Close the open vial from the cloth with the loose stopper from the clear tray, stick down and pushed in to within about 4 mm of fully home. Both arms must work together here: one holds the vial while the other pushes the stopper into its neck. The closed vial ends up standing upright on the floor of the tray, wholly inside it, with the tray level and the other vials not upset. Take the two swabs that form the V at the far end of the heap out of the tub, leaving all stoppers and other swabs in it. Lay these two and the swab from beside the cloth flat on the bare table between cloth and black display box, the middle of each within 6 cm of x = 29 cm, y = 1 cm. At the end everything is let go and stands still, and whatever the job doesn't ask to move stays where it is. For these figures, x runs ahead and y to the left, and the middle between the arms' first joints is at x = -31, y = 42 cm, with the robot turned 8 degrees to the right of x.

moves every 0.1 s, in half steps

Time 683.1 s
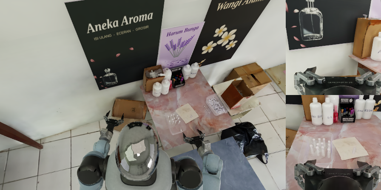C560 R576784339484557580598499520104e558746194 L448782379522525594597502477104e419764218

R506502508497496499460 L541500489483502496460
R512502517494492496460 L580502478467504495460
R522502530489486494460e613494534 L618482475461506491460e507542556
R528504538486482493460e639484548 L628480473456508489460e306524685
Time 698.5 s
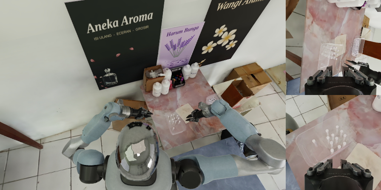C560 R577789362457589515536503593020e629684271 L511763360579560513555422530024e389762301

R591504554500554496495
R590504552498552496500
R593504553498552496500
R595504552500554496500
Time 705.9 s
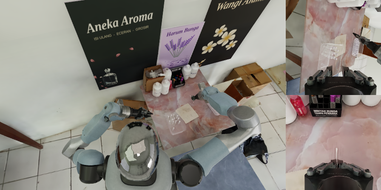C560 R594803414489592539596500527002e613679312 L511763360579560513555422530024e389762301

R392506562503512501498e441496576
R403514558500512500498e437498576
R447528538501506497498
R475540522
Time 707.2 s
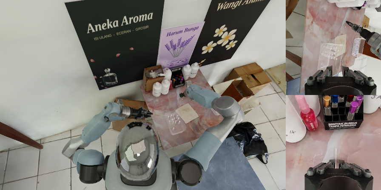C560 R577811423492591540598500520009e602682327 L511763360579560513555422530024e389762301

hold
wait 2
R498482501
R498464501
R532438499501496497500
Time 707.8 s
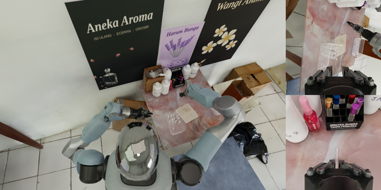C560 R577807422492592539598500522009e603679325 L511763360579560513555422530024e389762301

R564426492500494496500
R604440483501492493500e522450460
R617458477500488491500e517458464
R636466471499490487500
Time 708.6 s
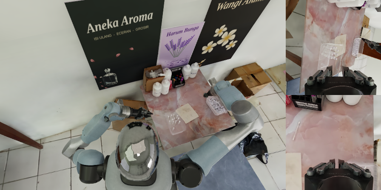C560 R622792410497594534592489538009e610669312 L511763360579560513555422530024e389762301

R629478476500492491500e507500491
R616492482501496493500
R606506482
R585516485
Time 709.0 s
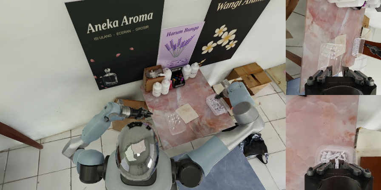C560 R642792406499594533590487541009e612671311 L511763360579560513555422530024e389762301

R579518485
R545508493
R520500500
R502496505
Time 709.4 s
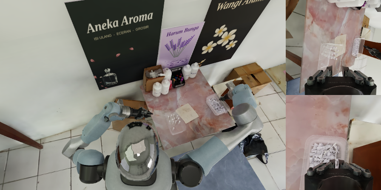C560 R650794404499594533590486540009e613675312 L511763360579560513555422530024e389762301

R502496505
R502496505
R501494506
R500496504
R501498502
R501498502
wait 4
R501518506500498500500
R499536513
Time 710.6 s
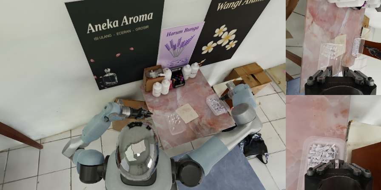C560 R650796406499594534590486541009e612677313 L511763360579560513555422530024e389762301

R496554515
R497558519
R499548513
R501532508
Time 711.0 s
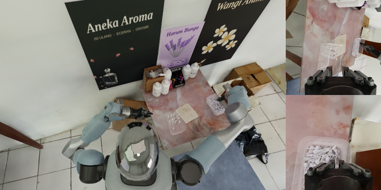C560 R650805408499594534590486541009e610685318 L511763360579560513555422530024e389762301

R501518506
R497512503
R496506502500498500491
R498504501500498500491
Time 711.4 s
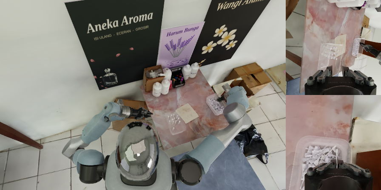C560 R650807409499594534590486542003e610687319 L511763360579560513555422530024e389762301

hold
hold
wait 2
R497498499506500504498
R497496499514500507498
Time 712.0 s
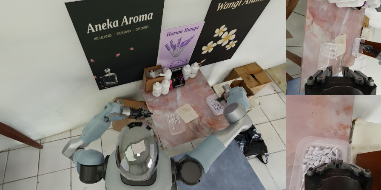C560 R650807410498593537590485542002e611687317 L511763360579560513555422530024e389762301

R499492498523502512498
R496490502528500514498
R496488502531500515498
R495488502531502515498
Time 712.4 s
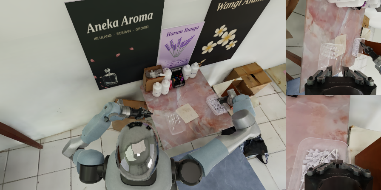C560 R650804411490583555591485539002e617687309 L511763360579560513555422530024e389762301

R495492502523502514498
R495494502518500512498
R496486506511500506498
R501482502505502502498
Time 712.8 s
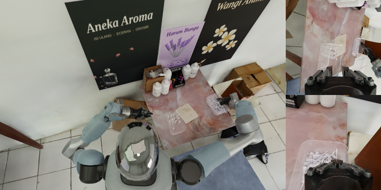C560 R649802411485575564592487537002e620689304 L511763360579560513555422530024e389762301

R495468504497500497498e506480484
R497464499487500495498e502470488
R497468508492502497498
R496486506
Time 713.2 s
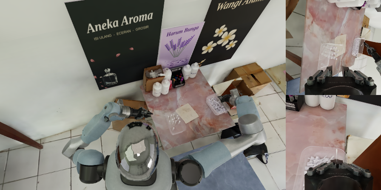C560 R648797412487579560592486538002e620685302 L511763360579560513555422530024e389762301

R498504496
R501502497
hold
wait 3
R489478500487500495498
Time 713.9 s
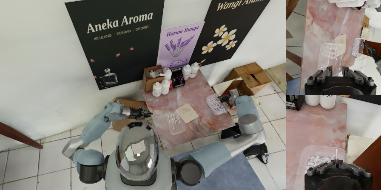C560 R648797410488581558592487538002e620684303 L511763360579560513555422530024e389762301

R475458502475500487498
R431442526477496488498
R403454527481498491498
R378482525488500497498
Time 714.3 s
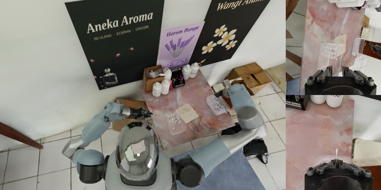C560 R636789414496589545591485539002e615674307 L511763360579560513555422530024e389762301

R360500528
R351524524492506506498
R354534525489512509498
R356546526485514511498
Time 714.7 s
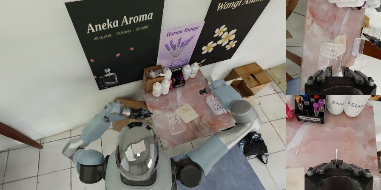C560 R608793419495592539594491533002e609672315 L511763360579560513555422530024e389762301

R365554522483518512498
R378554525486516508498
R390556524488514507498
R428558514493508505498e448522555
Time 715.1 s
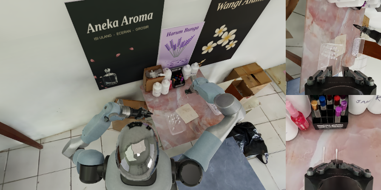C560 R585804424493595531598500522002e600677327 L511763360579560513555422530024e389762301

R462558508e457520543
R498542501
R502524499
R499508503
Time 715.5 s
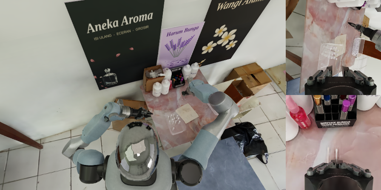C560 R583810424493595531598500522002e595679332 L511763360579560513555422530024e389762301

R496502502e488496507
R496502502e488494507
hold
hold
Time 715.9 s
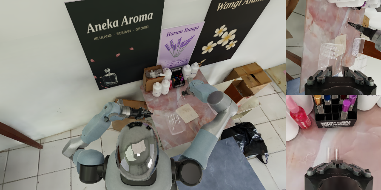C560 R582811424493595531598500522002e594679333 L511763360579560513555422530024e389762301

R498500501500500500514
R498500501500500500507
R498500501500500500505
hold
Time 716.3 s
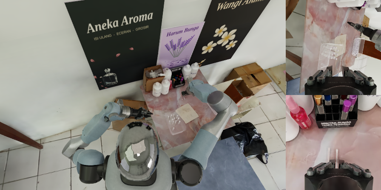C560 R582811424493595531598500522009e594678333 L511763360579560513555422530024e389762301

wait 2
R500482500
R500464500
R531438495503512501500
R562428486504524500500e521442463
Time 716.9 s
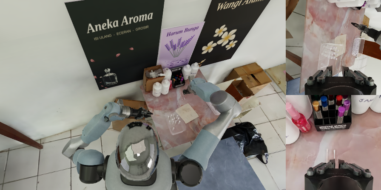C560 R586803424495595532599500516009e596674329 L511763360579560513555422530024e389762301

R598438475506536499500e532448453
R614454470506540499500
R626466465506544499500
R623464468508544499500
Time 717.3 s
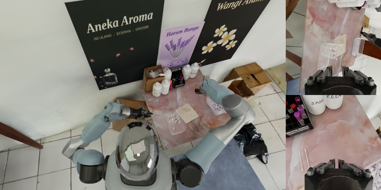C560 R610793418506593537599499486009e604667319 L511763360579560513555422530024e389762301

R618470470508538499500
R620478470506536499500
R608494473504524500500
R596506480504512500500
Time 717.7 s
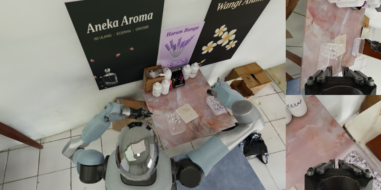C560 R632790413514591538594500466009e610668311 L511763360579560513555422530024e389762301

R579518481
R570522480e502514504
R541512489e495504509
R518502496
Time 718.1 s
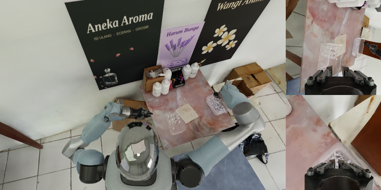C560 R643794410515591538593500464009e612670311 L511763360579560513555422530024e389762301

R499498503
hold
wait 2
R501516508
R502534514498496501500
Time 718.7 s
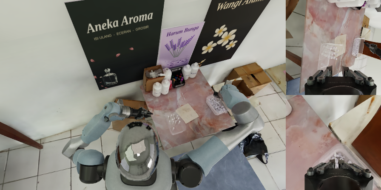C560 R643796411514591539594501465009e611671312 L511763360579560513555422530024e389762301

R502550521498494501500
R508556523499494498500
R509544516
R507530510
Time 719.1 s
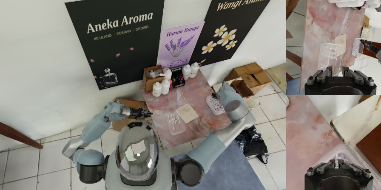C560 R644805414513591538595500468009e608679319 L511763360579560513555422530024e389762301

R505514511e486512519
R501510508e486506517
R503504503500500500491
R504502498500500500491
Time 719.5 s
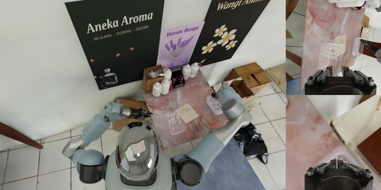C560 R644807416513591539595500468003e607680321 L511763360579560513555422530024e389762301

hold
hold
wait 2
R499498498505500498498
R499496498511500495498
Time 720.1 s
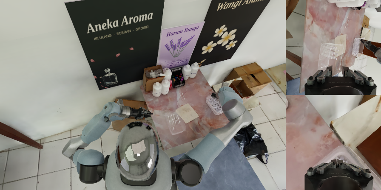C560 R645806416514590542595500468002e608679320 L511763360579560513555422530024e389762301

R498492495517502495498
R497490493523504492498
R496490491526506491498
R491492489529506492498
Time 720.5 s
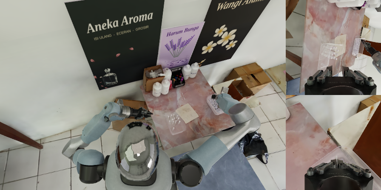C560 R646803416522579557593499464002e612677313 L511763360579560513555422530024e389762301

R491492489529506492498
R492492486528506490498
R493492490526506489498
R493494490524506490498
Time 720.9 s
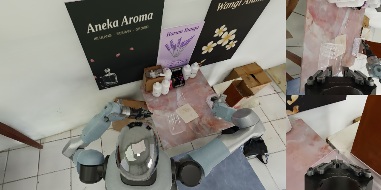C560 R646799415531563571592499460002e616678308 L511763360579560513555422530024e389762301

R495496493520506491498
R496496495517506495498e508522492
R498494501512504497498e508518492
R501494502509502496498
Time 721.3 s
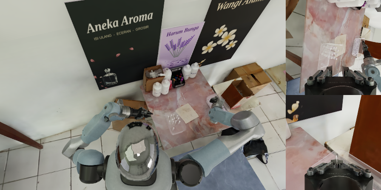C560 R646798414537553577590500457002e617681307 L511763360579560513555422530024e389762301

R503488507
R502492505
R503486507496498502498
R503482507493496503498
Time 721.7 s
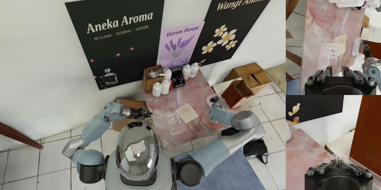C560 R647796415536554577591500458002e617680306 L511763360579560513555422530024e389762301

R504474509489494505498
R502472510484492507498
R504478509491496504498e507486482
R507486506e508500488
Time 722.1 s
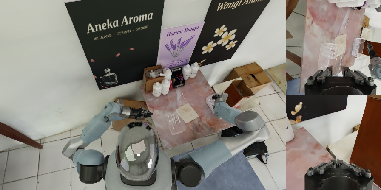C560 R647792417531560574592500461002e618676303 L511763360579560513555422530024e389762301

hold
hold
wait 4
R492494501482500508498
R484488503462500517498
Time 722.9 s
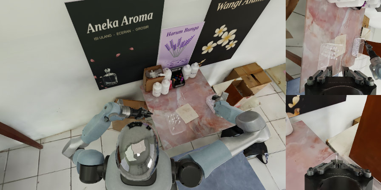C560 R645794414528570566592500461002e617675304 L511763360579560513555422530024e389762301

R478464519452500521498
R474462520447500523498
R446464530462500517498
R425470537475500509498
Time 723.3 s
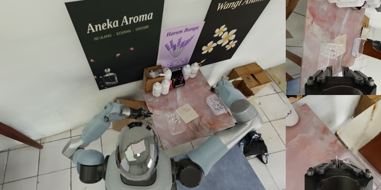C560 R635789417516591539592500461002e608668314 L511763360579560513555422530024e389762301

R391498530485492505498
R378506536495484502498e473502534
R375528528495468502498e475514533
R380542524490454502498
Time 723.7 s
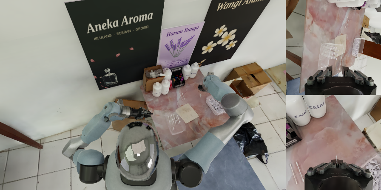C560 R611792424508593535597499478002e601669323 L511763360579560513555422530024e389762301

R392546523487448501498
R406544524490448502498
R418546523492454501498
R424552520492458501498e433528557
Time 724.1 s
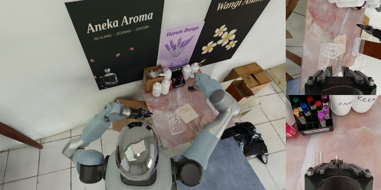C560 R591801427495596528599501514002e592675332 L511763360579560513555422530024e389762301

R447552514496476500498e442528547
R482552510498492496498
R501538502
R499522503
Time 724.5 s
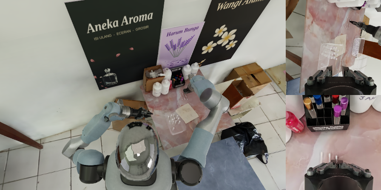C560 R586810428494596526598500521002e585680339 L511763360579560513555422530024e389762301

R500504504
R497500503e487494506
R497498503e487494506
hold
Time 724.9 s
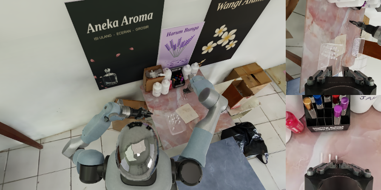C560 R586811429494596526598501521002e584680339 L511763360579560513555422530024e389762301

hold
hold
hold
R501498502502500499514
R501498502500500500507
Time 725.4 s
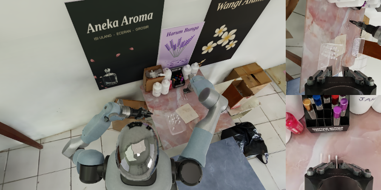C560 R586811429494596527598500521007e584680339 L511763360579560513555422530024e389762301

hold
hold
R499504498
R499504498
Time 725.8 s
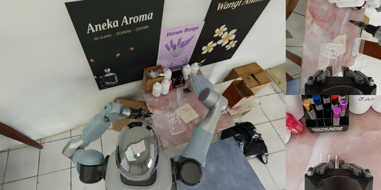C560 R586811429494596526598501521009e584679339 L511763360579560513555422530024e389762301

R499490498
R500474500
R504446494502500499531
R507426486502500499531
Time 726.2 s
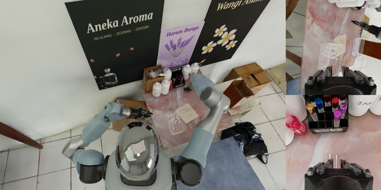C560 R587804428494596527598500522025e585674337 L511763360579560513555422530024e389762301

R511420469500500500522e504418470
R512424453500500500506e502414464
R515436450
R511444456
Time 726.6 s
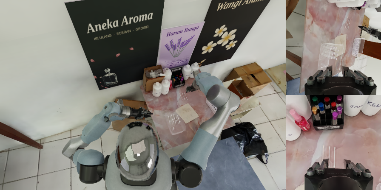C560 R589790420494596527598500521038e586660331 L511763360579560513555422530024e389762301

R505470476
R500488491e492486497
Re489494505
hold
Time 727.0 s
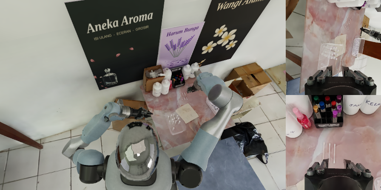C560 R590787418495596526598500521038e586656328 L511763360579560513555422530024e389762301

hold
hold
hold
hold
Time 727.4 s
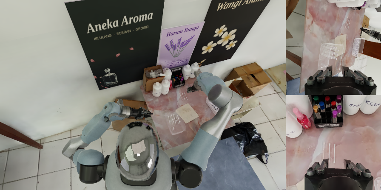C560 R590787418494596527598500521038e586656328 L511763360579560513555422530024e389762301

hold
hold
hold
hold
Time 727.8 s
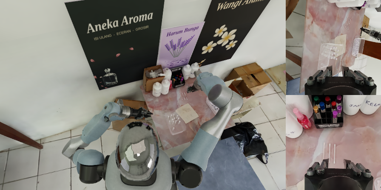C560 R590787418494596527598500521038e586656328 L511763360579560513555422530024e389762301

hold
hold
hold
hold
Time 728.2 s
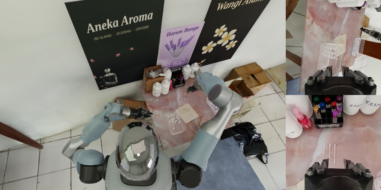C560 R590787418494596527598500521038e586656328 L511763360579560513555422530024e389762301

done
